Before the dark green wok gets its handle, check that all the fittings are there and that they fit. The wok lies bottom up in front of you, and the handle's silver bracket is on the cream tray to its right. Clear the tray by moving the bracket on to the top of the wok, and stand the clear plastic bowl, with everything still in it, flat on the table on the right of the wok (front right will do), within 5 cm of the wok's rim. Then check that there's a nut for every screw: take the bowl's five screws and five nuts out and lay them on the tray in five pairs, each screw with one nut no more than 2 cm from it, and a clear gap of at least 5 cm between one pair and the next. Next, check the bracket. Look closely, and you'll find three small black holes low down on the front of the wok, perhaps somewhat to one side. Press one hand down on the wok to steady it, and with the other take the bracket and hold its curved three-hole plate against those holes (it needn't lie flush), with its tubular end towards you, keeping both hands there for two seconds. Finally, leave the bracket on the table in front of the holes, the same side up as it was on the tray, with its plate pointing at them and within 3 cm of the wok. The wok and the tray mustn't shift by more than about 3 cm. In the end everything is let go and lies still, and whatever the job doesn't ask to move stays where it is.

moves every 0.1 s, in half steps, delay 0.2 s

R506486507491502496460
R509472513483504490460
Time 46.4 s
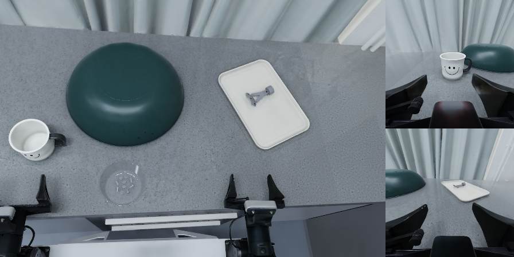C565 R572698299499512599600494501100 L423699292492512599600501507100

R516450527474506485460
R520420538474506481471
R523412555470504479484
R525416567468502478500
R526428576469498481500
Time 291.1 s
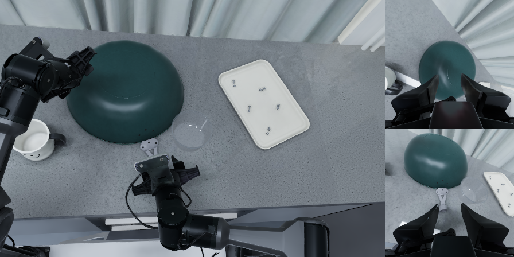C565 R510688303492565576593477529049 L455668349514582555567451556050

R488490501506496505500 L499484506507500499500
R488496503505496503500 L499484506505500498500
R488500503504496502500 L499484506505500498500
R487502505504494502500 L499482506507500499500
R487502505504494502500 L499484506507500499500
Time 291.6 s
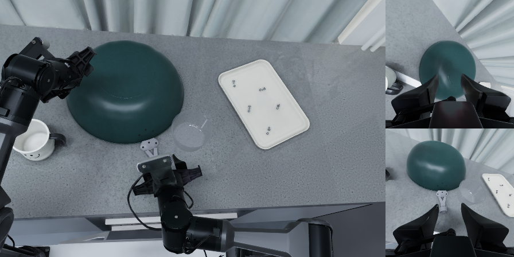C565 R510685303491563577594479528049 L455668349514582555567451556050

R487502505504494500500 L499484506505500498500
R485504504504494500500 L499484506505500498500
R485504504503494499500 L499484506507500499500
R486506502 L499486506507500499500
R486506502503494499500 L499486506505500498500
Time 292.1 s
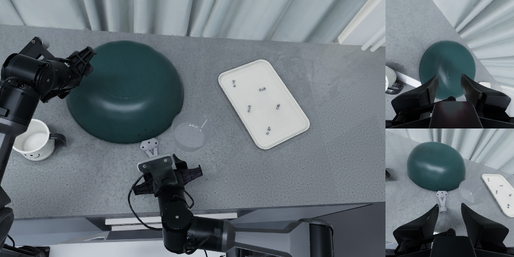C565 R510685303490562577594480528049 L455668349514582555567451556050

R486506502 L499486506505500498500
R486506502 L499486506507500499500
R487506505 L499486506507500499500
R485506504 L499486506505500498500
R486506502 L499486506505500498500
R486506502 L499486506505500498500
R486506502 L499486506507500499500
R486506502 L499486506507500499500
R485506504 L499486506505500498500
R485506504 L499486506505500498500
R486506502 L499486506505500498500
R486506502 L499488506505500498500
R486506502 L499488506505500498500
R485506504 L499490506
R487506505 L500490504
R486506502 L500490504
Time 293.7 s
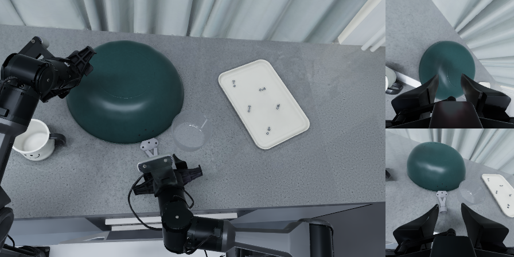C565 R510685303490562577594480528049 L455667349514582556567451556050

R486506502 L500490504
R486506502 L499490506
R485506504 L499488506
R485506504 L499490506
R486506502 L500490504
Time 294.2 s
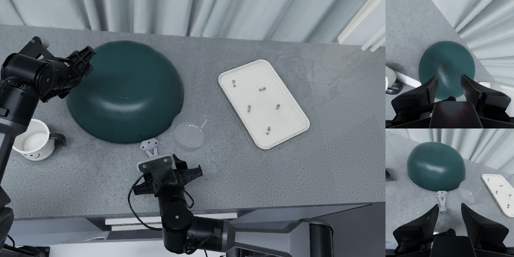C565 R510685303490562577594480528049 L455667349514582556567451556050

R486506502 L500490504
R486506502 L500490504
R485506504 L500490504
R487506505 L500488504
R488506503 L500490504
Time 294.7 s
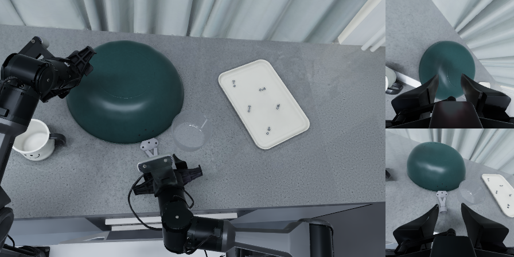C565 R510685303490562577594480528049 L455667349514582556567451556050

done
